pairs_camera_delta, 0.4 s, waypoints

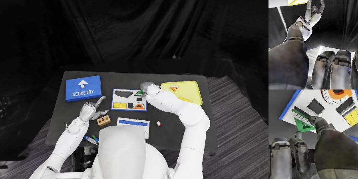R 61 25 1206, -14 41 90, -6 90 -43, 36, tips -47 -75 199, -46 -120 199, -22 -77 99, -3 -78 93, 16 -85 82. L -194 96 1040, 70 -41 58, -11 -87 -49, 94, tips -63 42 199, -66 152 196, -28 75 100, -8 77 94, 9 86 86. Camera 1154, 0 -43 -90

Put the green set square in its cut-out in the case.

R: position x=-5 y=-3 z=+2 rotation rx=-0.5 ry=-0.2 rz=-0.5 grip=-6 thumb thumb_x=+0 thumb_y=+1 thumb_z=+0 index index_x=+0 index_y=+0 index_z=+0 middle middle_x=+0 middle_y=+0 middle_z=+0 | L: position x=+0 y=+0 z=+0 rotation rx=+0.1 ry=+0.0 rz=+0.0 grip=+2 thumb thumb_x=+0 thumb_y=+1 thumb_z=+0 index index_x=+0 index_y=+0 index_z=+0 ring ring_x=+0 ring_y=+0 ring_z=+0 little little_x=+0 little_y=+0 little_z=+0
